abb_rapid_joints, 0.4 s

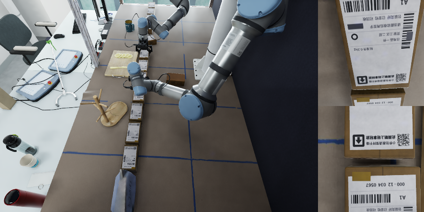R joints 40 -43 70 -79 116 -30, 571 -122 39, 0 1 -100, 100 -1 0, 85. L joints -51 -120 -71 -146 -137 -161, 571 252 81, 0 -48 -88, 100 -1 0, 87. Camera 408 1111 1003, 1 -57 -82, -100 -3 1
T_ROB_R: MoveAbsJ [40.1,-42.9,70.2,-79.4,116.4,-29.5], vmax, fine, tool0;
T_ROB_R: g_MoveTo 84.9;
T_ROB_L: MoveAbsJ [-51.1,-119.7,-71.1,-145.7,-137.1,-161.1], vmax, fine, tool0;
T_ROB_L: g_MoveTo 87.4;

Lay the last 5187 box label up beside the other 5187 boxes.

T_ROB_R: MoveAbsJ [39.8,-42.5,69.7,-79.6,115.9,-29.5], vmax, fine, tool0;
T_ROB_R: g_MoveTo 87.8;
T_ROB_L: g_MoveTo 87.8;
